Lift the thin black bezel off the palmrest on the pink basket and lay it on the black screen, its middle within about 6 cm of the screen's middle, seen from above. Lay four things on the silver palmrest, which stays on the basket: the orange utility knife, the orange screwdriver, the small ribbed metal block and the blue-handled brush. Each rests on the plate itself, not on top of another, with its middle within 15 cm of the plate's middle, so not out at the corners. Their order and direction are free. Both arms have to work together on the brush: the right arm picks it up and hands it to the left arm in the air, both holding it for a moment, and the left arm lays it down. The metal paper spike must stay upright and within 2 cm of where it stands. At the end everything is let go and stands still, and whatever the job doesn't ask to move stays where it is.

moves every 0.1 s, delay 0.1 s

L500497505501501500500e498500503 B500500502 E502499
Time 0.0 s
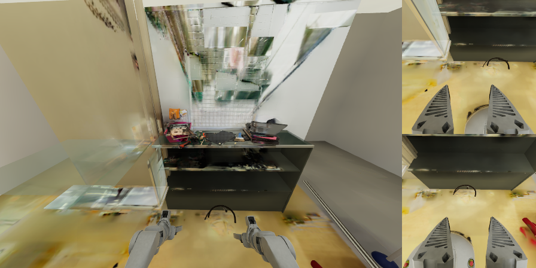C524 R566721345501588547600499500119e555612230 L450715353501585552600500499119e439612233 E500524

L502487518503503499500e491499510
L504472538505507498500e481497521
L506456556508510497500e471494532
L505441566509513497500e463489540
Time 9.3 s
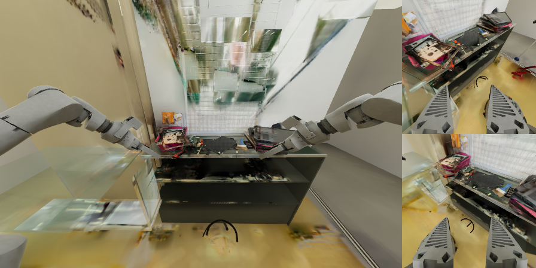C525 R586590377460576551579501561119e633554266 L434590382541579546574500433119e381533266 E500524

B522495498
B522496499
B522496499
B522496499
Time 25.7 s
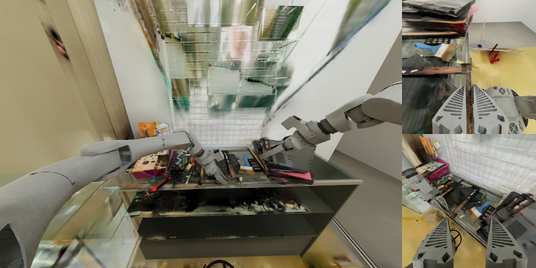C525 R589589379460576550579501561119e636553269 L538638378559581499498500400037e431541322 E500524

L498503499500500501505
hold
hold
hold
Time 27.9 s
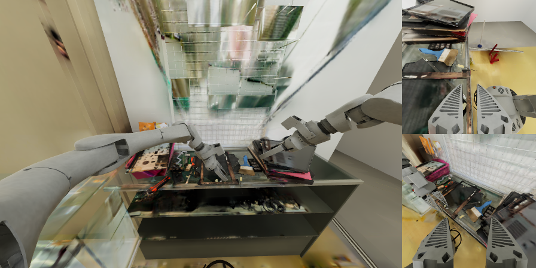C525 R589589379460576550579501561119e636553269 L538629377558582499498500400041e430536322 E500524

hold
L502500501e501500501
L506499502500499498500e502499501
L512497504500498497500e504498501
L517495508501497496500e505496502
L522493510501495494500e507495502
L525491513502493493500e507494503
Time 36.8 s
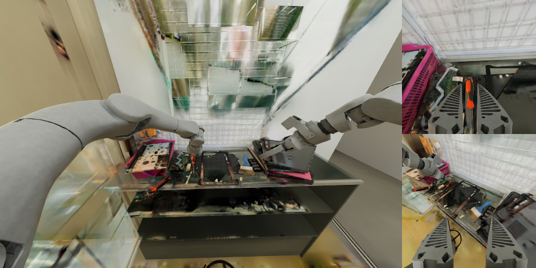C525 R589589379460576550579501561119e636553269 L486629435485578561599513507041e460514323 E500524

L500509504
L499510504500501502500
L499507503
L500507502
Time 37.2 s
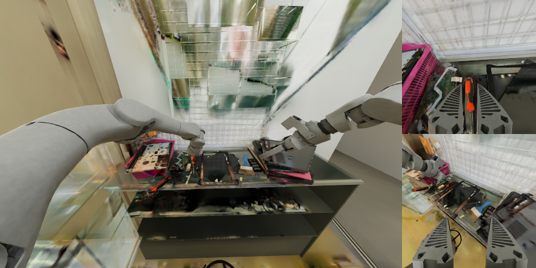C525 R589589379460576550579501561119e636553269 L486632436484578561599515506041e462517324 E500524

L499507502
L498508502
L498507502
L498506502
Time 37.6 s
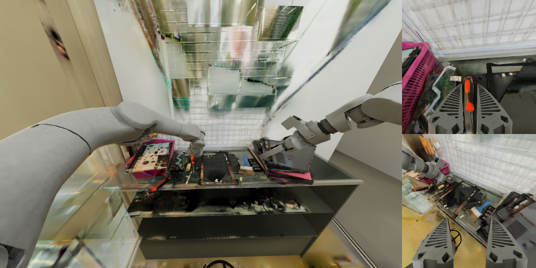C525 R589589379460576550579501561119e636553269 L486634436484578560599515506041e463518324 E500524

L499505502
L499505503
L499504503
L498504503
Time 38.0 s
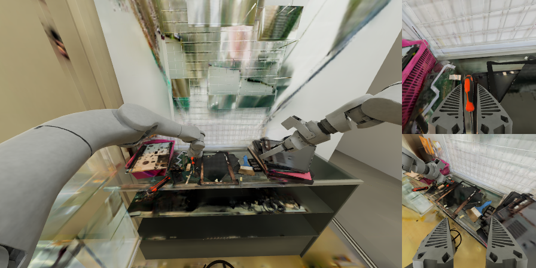C525 R589589379460576550579501561119e636553269 L486636435484578560599515506041e463520324 E500524

L499503503
L499503503
L499503503
L498503503
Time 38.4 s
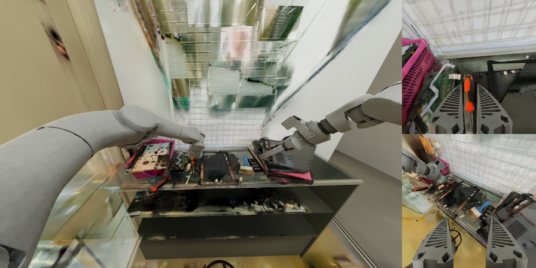C525 R589589379460576550579501561119e636553269 L485638435484578560599515506041e463521324 E500524

L499502503
L499502503
L499503503
L498503503
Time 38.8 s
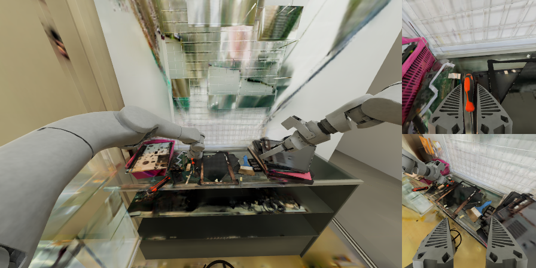C525 R589589379460576550579501561119e636553269 L485639435484578560599515506041e463521324 E500524

L498502503
L499502504
L499502504
L499502503500501501460
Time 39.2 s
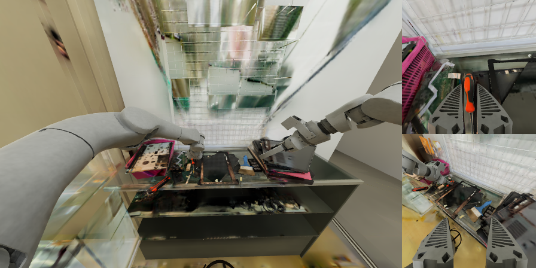C525 R589589379460576550579501561119e636553269 L485639436484578560599515506041e464522324 E500524

L499501502500501501460
L499501501500501501474
L499501501501500500475
L499501501501500500475
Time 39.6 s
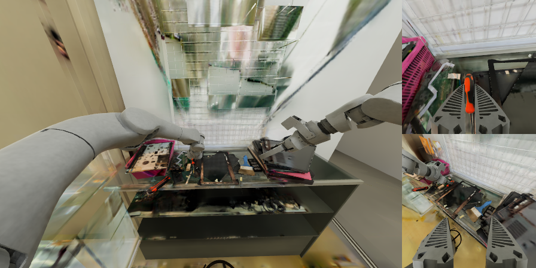C525 R589589379460576550579501561119e636553269 L485639436484578560599515506026e464522324 E500524

hold
hold
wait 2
L500495500
L500490500
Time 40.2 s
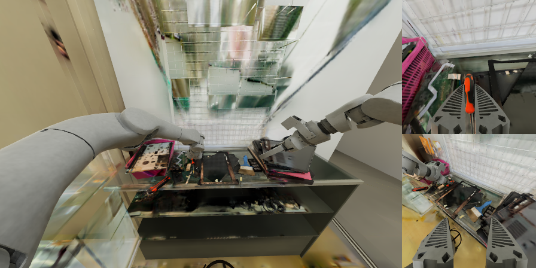C525 R589589379460576550579501561119e636553269 L485639436484578561599515506026e463522324 E500524

L500485501
L500484500
L501484499
L501484499
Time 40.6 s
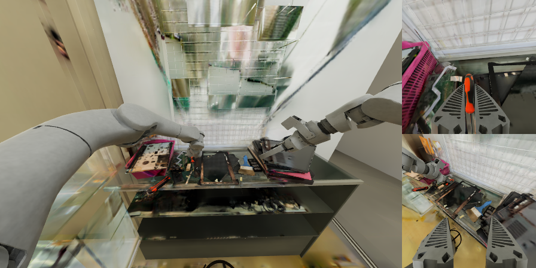C525 R589589379460576550579501561119e636553269 L485634436484577561599516506026e462518324 E500524

L501484500
L501484500
L501484499
L501484499
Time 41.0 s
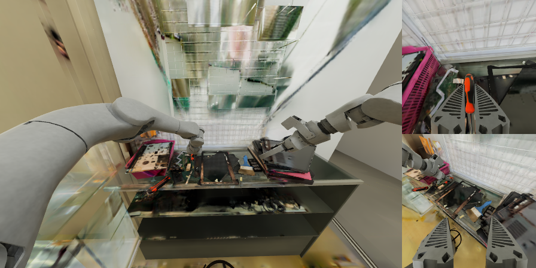C525 R589589379460576550579501561119e636553269 L485628436484577561599516506026e461515323 E500524

L501490500
L501495500
L501498499
L501498499
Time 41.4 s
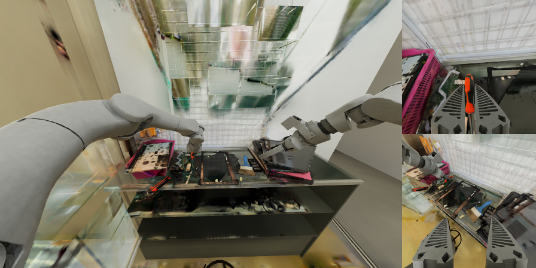C525 R589589379460576550579501561119e636553269 L484626436484577561599516506026e461513323 E500524

L501498499
L501499499
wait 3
L488493504e494496500
L454475511500499501490e475485497
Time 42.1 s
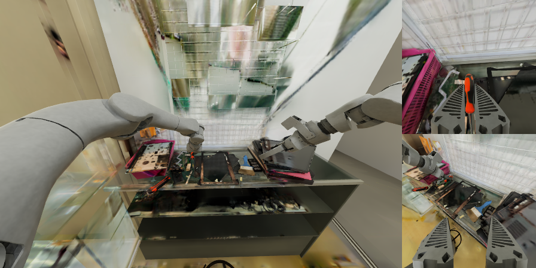C525 R589589379460576550579501561119e636553269 L484625436484578561599515506026e457511322 E500524

L415455515501497502490e452473492
L389442511501496502490e436466484
L386442500500495500490e432467476
L403451492500495499490e441473474
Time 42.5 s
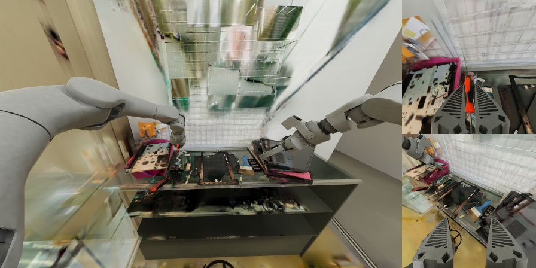C525 R589589379460576550579501561119e636553269 L447607439480578560598517510026e441502318 E500524

L437469491500497498490e460484479
L472487495e482493490
L491497499
hold
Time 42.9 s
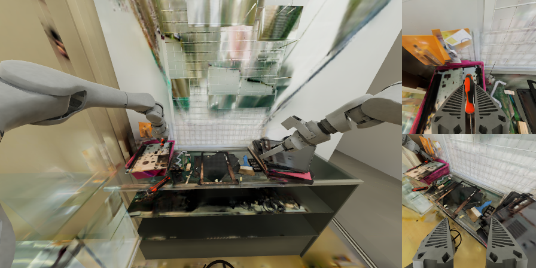C525 R589589379460576550579501561119e636553269 L431599436480578559598515513026e429497312 E500524

hold
hold
L499503506
L498506511
L499506509
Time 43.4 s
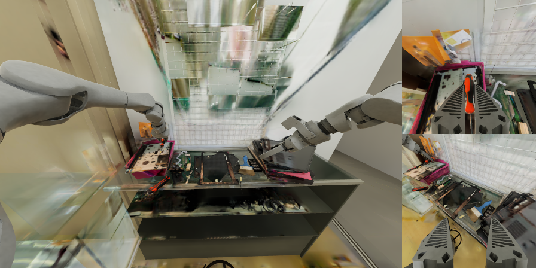C525 R589589379460576550579501561119e636553269 L431600438480578559598515513026e430498313 E500524

L500507509
L500508511
L500507508
L500509508
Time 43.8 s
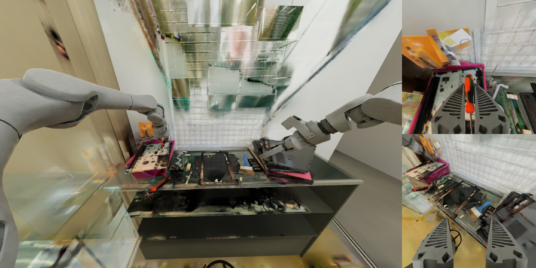C525 R589589379460576550579501561119e636553269 L431602442480578559598515513026e433501316 E500524

L500510510
L500509507
L501511504
L500514504
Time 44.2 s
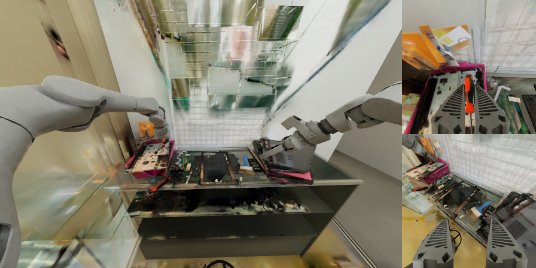C525 R589589379460576550579501561119e636553269 L431605444480578559598515512026e436504318 E500524

L500511504
L500510503
L499512503
L499511502
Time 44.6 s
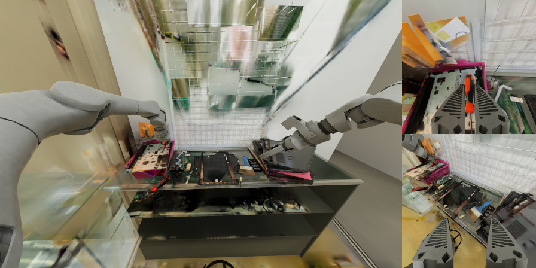C525 R589589379460576550579501561119e636553269 L431609445481578559598515512026e437506319 E500524

L499508501
L500506502
L500505501
L500504501
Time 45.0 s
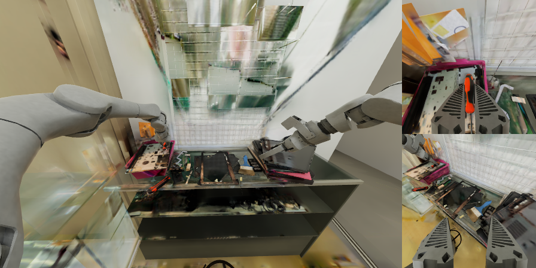C525 R589589379460576550579501561119e636553269 L431612445480578559598515512026e437508320 E500524

L500502502501500501521
L499502502501500501521
L499501501500500500519
hold
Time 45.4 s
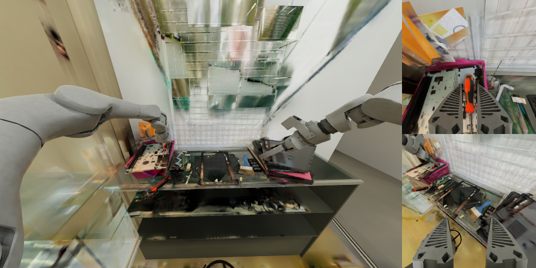C525 R589589379460576550579501561119e636553269 L431612445480578559598515512044e437508320 E500524

hold
L500502500
hold
L500495500
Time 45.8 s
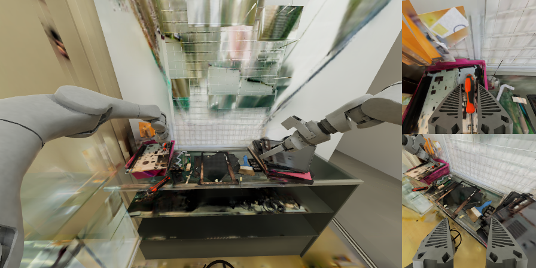C525 R589589379460576550579501561119e636553269 L431612445480578559598515512044e437508320 E500524

L500489500
L500485501
L500485500
L500484500
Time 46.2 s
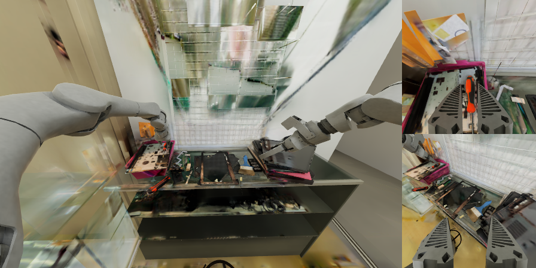C525 R589589379460576550579501561119e636553269 L430608445480578559598516512044e437506319 E500524

L501484500
L500485500
L500484500
L501484500
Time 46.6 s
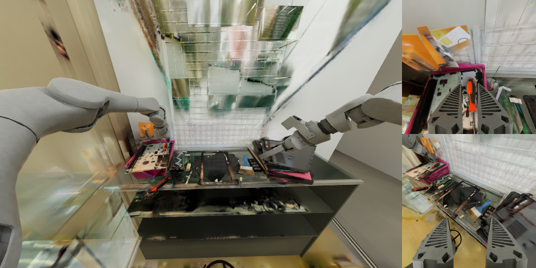C525 R589589379460576550579501561119e636553269 L430603445480578559598516512044e437504318 E500524

L501484500
L501485500
L501484500
L501484500
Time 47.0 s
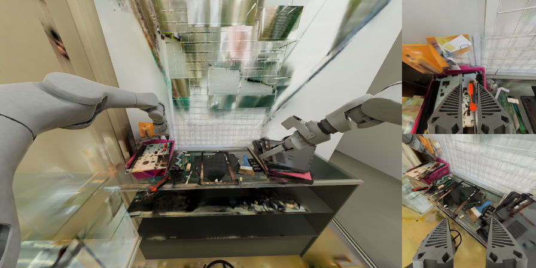C525 R589589379460576550579501561119e636553269 L430598445480578559598516512044e438501318 E500524

L501484500
L501490500
L502495500
L502499500
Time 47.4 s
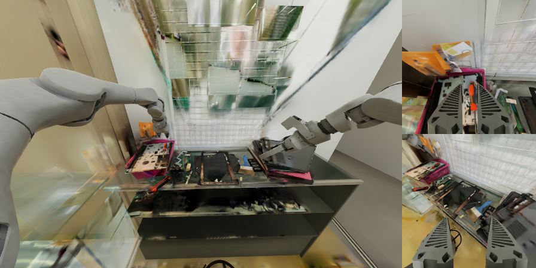C525 R589589379460576550579501561119e636553269 L430594445480578559598516512044e438500317 E500524

L501499500
hold
hold
hold
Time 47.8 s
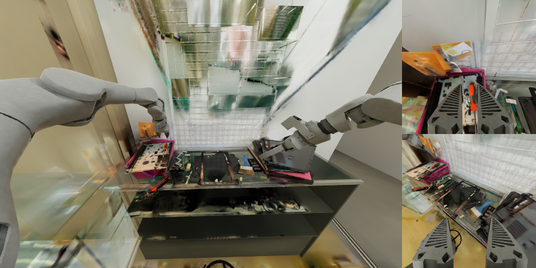C525 R589589379460576550579501561119e636553269 L430594445480578559598516512044e438500317 E500524

hold
hold
L535522487496503499500e507503503
L606570450486509498500e522512510
L591561457488508499500e520512509
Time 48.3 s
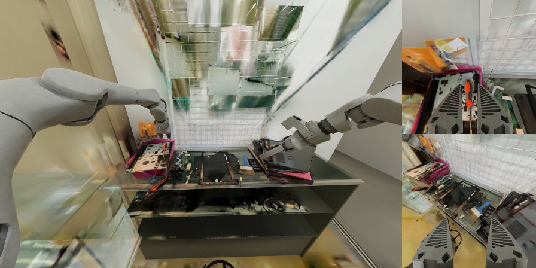C525 R589589380460576550579501561119e636553269 L447604438484583554599514508044e441501318 E500524

L602575428483510500500e526518510
L592567422483509500500e524517509
L561547445488508500500e516512506
L513514486497502501500
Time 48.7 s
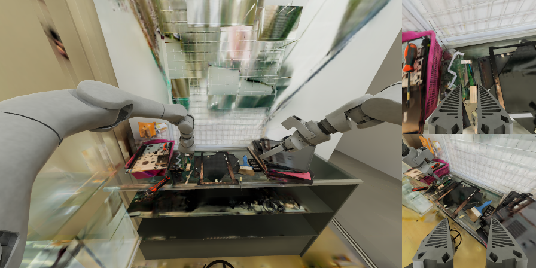C525 R589589379460576551579501561119e636553269 L480627414490592538599514493044e449505321 E500524

L500502500
hold
hold
L500502499
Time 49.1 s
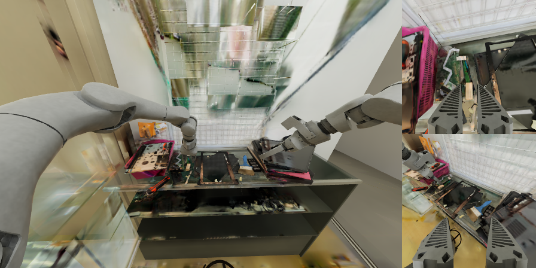C525 R589589379460576550579501561119e636553269 L480627414490592538599514493044e450506321 E500524

hold
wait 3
L499505496500499500494
L498509493500499500494
L497509494
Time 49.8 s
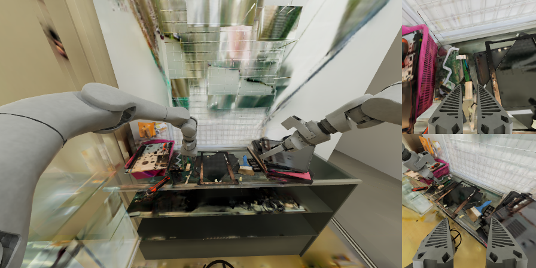C525 R589589379460576550579501561119e636553269 L480629412489592538599514493038e449507321 E500524

L496510496
L495512497
L495510498
L496510500
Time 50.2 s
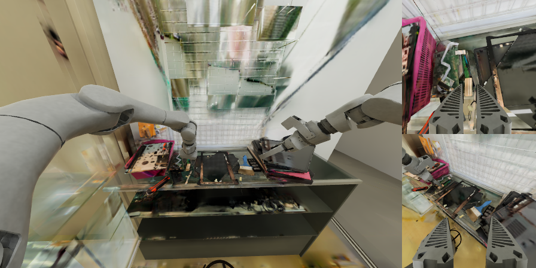C525 R589589379460576550579501561119e636553269 L479633410489592537599514494038e448508322 E500524

L497511502
L497511502
L497508502
L497506503
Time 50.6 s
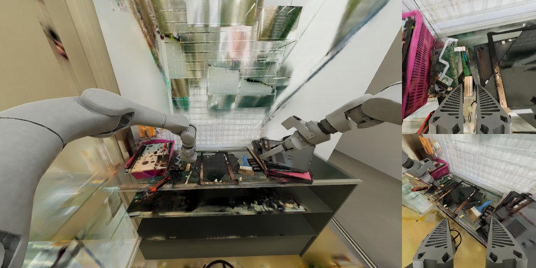C525 R589589379460576550579501561119e636553269 L479637409489592537599514494038e448510322 E500524

L497504503
L498502503
L498500504501499500462
L498500504501499500462
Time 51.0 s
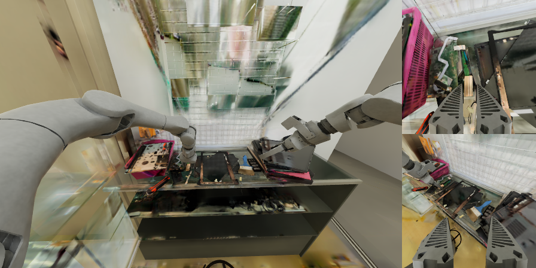C525 R589589379460576550579501561119e636553269 L479638410489592537599514494024e447510322 E500524

L498500503501500500477
L498499502501500500477
L499499502501500500477e504497500
L499494502e504494499
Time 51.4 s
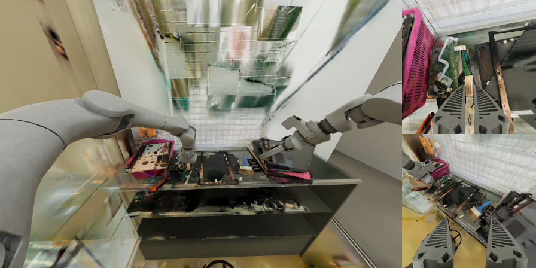C525 R589589379460576550579501561119e636553269 L477638410489592538599514495024e447510322 E500524

L503487500
L502485499
L500485498
L499485498
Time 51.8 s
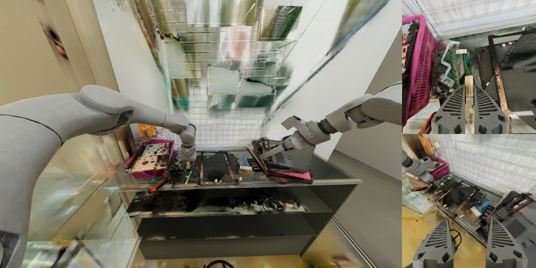C525 R589589379460576550579501561119e636553269 L478633411489592538599514495024e448507321 E500524

L500485498
L500490499
L500496499
hold
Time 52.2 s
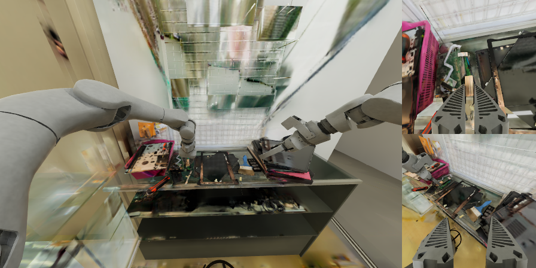C525 R589589379460576550579501561119e636553269 L478629411489592538599514495024e447505321 E500524

hold
hold
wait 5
L494495502500501500490e497497499
L480480509502505500490e485487493
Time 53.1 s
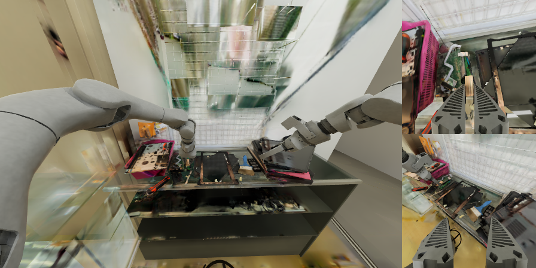C525 R589589379460576550579501561119e636553269 L478629410490592538599514494024e445503319 E500524

L461461515505510501490e470475485
L444446511505513501490e456466475
L434440498503513501490e448464465
L429442483501512501490e446466457
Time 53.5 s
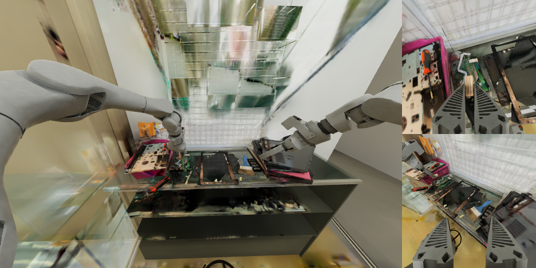C525 R589589379460576550579501561119e636553269 L458612413495590543596516478024e432494311 E500524

L433451470498510500490e448472453
L443461464497508499490e454481455
L456472466497506499490e464488462
L474483477498503499490e477494474
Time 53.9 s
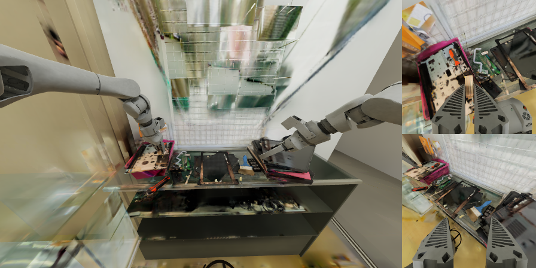C525 R589589379460576550579501561119e636553269 L435597399500592539593515466024e416486297 E500524

L490491491e490497488
L497498498
hold
hold
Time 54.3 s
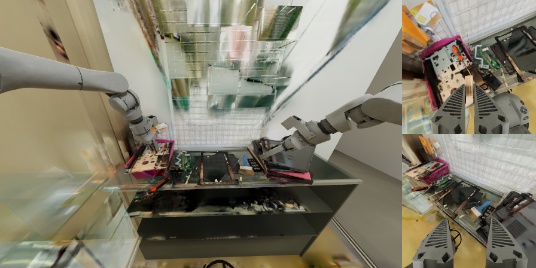C525 R589589379460576550579501561119e636553269 L432595397501592539593513465024e412484293 E500524

hold
hold
hold
hold
L500506502
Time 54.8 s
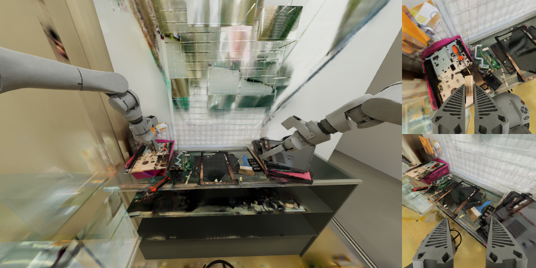C525 R589589379460576550579501561119e636553269 L432595397501592539593514465024e412485293 E500524

L500512502
L501512502
L500512502
L499514502
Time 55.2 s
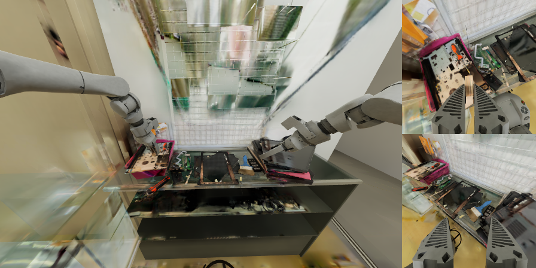C525 R589589379460576550579501561119e636553269 L432599397501592539593514465024e412486294 E500524

L499512502
L500512502
L500514502
L499512501
